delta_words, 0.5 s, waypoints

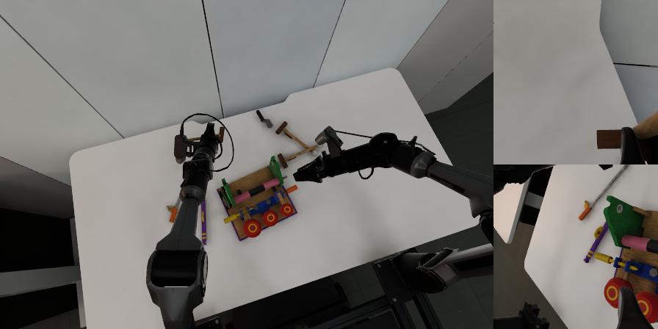R 145 679 193, -82 56 -12, 44 75 50, 39. L -113 797 346, 3 71 70, 16 -70 70, 9. Camera 916, 0 95 31, 100 0 0

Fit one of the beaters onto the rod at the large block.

R right 10 up 22 away 1 tipnear 9 cw 8 tipleft 5 close 1 L right 21 up 54 near 9 tipaway 11 cw 15 tipleft 17 close 9
